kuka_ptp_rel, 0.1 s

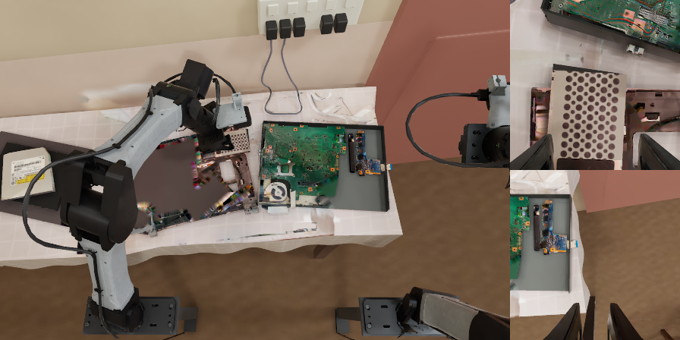R joints -11 79 96 -82 -4 -8, 284 -354 291, 42 -1 -91, -4 -100 0, 19. L joints -19 121 95 -50 22 53, 413 100 71, 9 -42 -90, -97 -25 2, 54. Camera 12 7 889, 36 3 -93, 0 -100 -3

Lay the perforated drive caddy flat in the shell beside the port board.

R: PTP_REL {A1 -0.34, A2 -0.01, A3 0.17, A4 -0.17, A5 -0.28, A6 -0.17}
R: GRIP(18.9)
L: PTP_REL {A1 0.19, A2 0.26, A3 0.07, A4 0.12, A5 0.20, A6 0.39}
L: GRIP(53.3)
